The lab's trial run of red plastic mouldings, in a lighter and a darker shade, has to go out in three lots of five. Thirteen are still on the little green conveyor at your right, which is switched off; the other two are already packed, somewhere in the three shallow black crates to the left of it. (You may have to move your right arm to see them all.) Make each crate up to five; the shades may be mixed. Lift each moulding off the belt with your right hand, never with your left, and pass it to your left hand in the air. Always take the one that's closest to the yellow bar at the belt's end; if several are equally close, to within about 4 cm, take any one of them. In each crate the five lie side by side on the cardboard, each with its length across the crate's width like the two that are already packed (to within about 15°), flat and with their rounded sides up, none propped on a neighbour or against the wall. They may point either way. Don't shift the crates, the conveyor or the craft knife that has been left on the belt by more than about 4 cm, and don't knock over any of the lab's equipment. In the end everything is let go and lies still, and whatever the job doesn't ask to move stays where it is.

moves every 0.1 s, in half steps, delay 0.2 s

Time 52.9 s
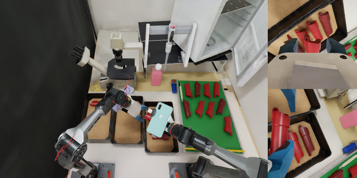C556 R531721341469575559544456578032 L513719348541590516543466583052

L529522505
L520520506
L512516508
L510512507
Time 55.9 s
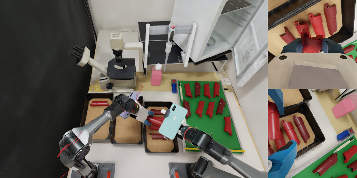C556 R546715337471572563553457573045 L521725343539591515535470589036

R576516488496528504500 L511506447483482499500
R577516489496530504500 L509508445482480501500
R580516489496534504500 L509512442482480501500
R561514490496528504500 L506508454487484501500
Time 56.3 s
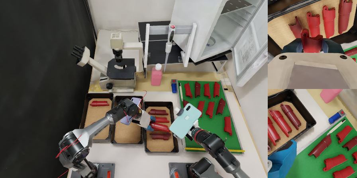C556 R560715337479571567566459563045 L524727335538592510526479594036

R560514488496530504500 L506510454486486502500
R568516489494534505500 L508512452486484502500
R581518491491542505500 L508516449484484504500
R581518491491542505500 L509520448484484506500
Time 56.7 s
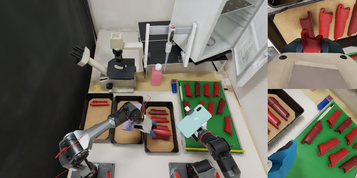C556 R572716336490570571578461550045 L526729328536593506517487598036

R577520492491542508500 L508518455487486507500
R580522492488542511500 L506522459487486507500
R578524493487540512500 L503522465488488508500
R577522495487540515500 L501524469490490507500
